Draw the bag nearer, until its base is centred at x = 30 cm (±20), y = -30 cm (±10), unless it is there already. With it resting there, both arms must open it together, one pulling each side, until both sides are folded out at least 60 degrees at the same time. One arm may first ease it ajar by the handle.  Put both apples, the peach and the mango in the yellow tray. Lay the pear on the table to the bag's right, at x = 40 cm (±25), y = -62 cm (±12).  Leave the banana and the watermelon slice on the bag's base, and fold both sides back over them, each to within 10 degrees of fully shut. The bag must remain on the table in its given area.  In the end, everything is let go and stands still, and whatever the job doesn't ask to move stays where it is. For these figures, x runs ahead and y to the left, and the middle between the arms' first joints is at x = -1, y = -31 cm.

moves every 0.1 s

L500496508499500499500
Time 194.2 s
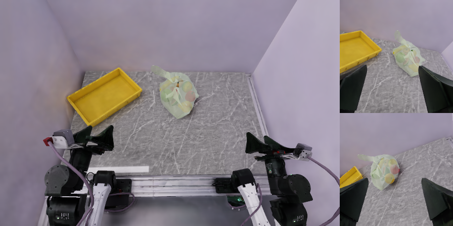C559 R595654323501488599591540504087 L452643324510490599592463487087

L499493517498499498500
L500486541494498495500
L500476562493496493500
L504472579492495491494
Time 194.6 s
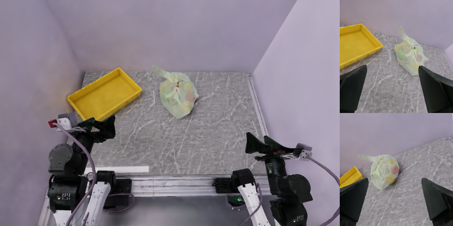C559 R595654323501488599591540504087 L452644337510503599591459492086

L508470587494493490494
L511476587497490490493
L511478586499488490500
L518485581501489491495
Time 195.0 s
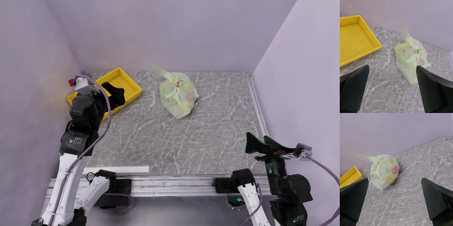C559 R595654323501488599591540504087 L457646363506518598589454503080

L523488579502489491500
L527497576503489492495
L531502573503489492500
L534507568505489493500
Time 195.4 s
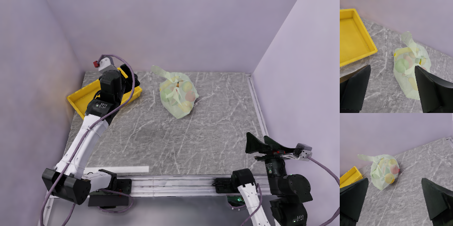C559 R595654323501488599591540504087 L468658392499530595587453516074

L536512566505489494500
L538520561505490494500
L540524558505490495500
L541529552505490495494
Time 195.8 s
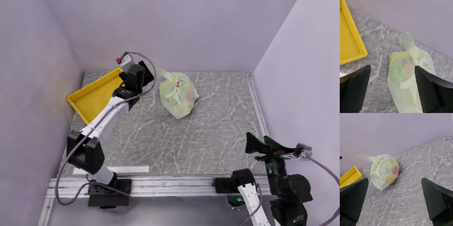C559 R595654323501488599591540504087 L481675411492536593585454525074

L543533548505490496494
L542537542505490496494
L541540539506490497500
L528533541507491497500
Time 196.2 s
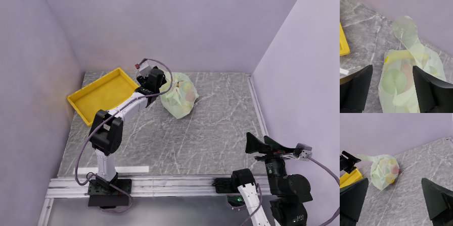C559 R595654323501488599591540504087 L494697422487541590585457531068

L517524544508492496500
L503507549509494495500
L496493550510495495500
L490481550510496496493
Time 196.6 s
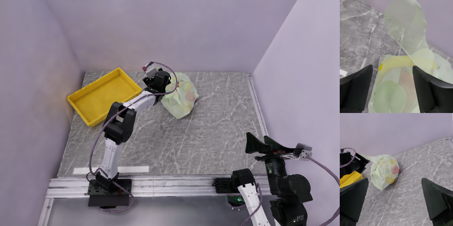C559 R595654323501488599591540504087 L497709434483540590583456534067

L489477548508497496493
L494477541506499497492
L498480533504501499500
L499487519
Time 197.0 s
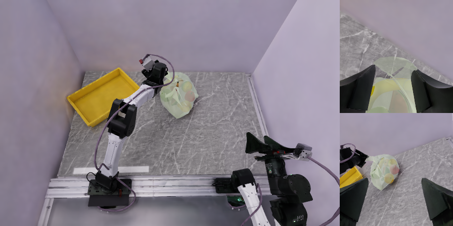C559 R595654323501488599591540504087 L495705447482534592580451534059

L500492509
L500493503
L500491502
L500489502
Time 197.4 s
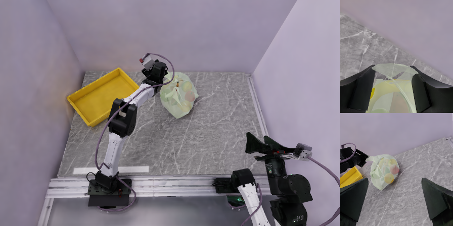C559 R595654323501488599591540504087 L495706448483536592581452534058

L500489503
L500489503
L499492502
L499497501
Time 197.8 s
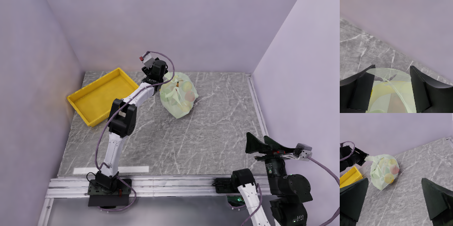C559 R595654323501488599591540504087 L495703449483534593581452532058

L498501500
hold
hold
hold
hold
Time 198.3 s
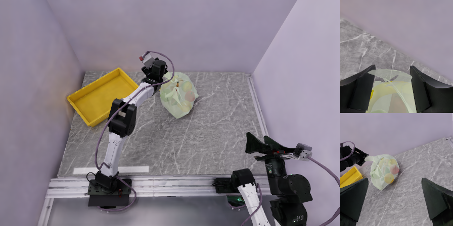C559 R595654323501488599591540504087 L495703449483534592582452533058

L500500499500499500482
L500500498500498500482
L500500497500498500472
L499500497500498499485
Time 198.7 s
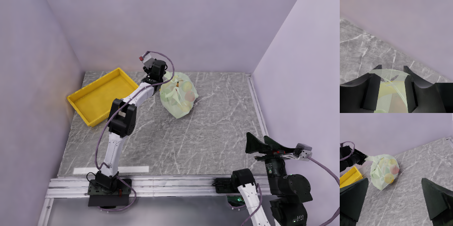C559 R595654323501488599591540504087 L495704449483535592582452533032

L498500498501498499478
L498500498501498499488
L499500497501498499491
L499500497
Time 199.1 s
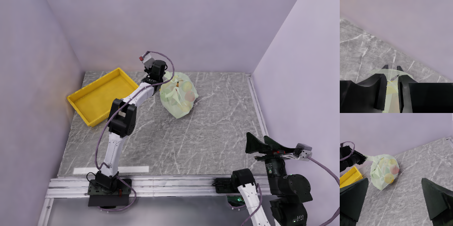C559 R595654323501488599591540504087 L495704449483535592581452533016

L499500498
L497498498
L497498498500499500493
L497498498500499501493
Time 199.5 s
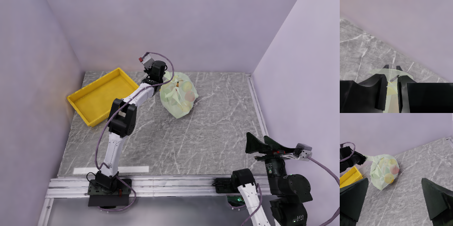C559 R595654323501488599591540504087 L494704449482533593580450533013

L498499498499500501495
L498499497
L498499498
L499499498
